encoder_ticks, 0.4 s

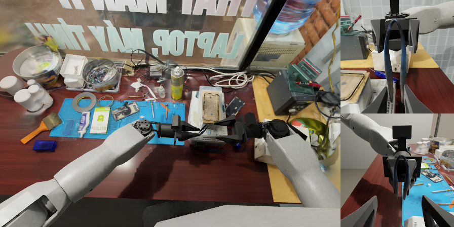R joints 23 -25 -6 107 -23 4 74, 370 -180 227, 23 97 -4, 97 -23 -1, 53. L joints 31 35 -71 -90 41 -17 51, 391 -110 194, -27 -96 -2, -96 27 -1, 20. Torso joints -189. Base. Head -12 62. Camera 170 47 818, 46 -10 -88, -21 -98 0
2307,1762,1982,3269,1788,2091,2895,53,2406,2448,1237,1029,2516,1850,2627,20,-189,0,0,2048,1909,2753

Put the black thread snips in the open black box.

2292,1783,2006,3268,1797,2094,2875,54,2390,2448,1257,1021,2522,1856,2619,0,-189,0,0,2048,1909,2753
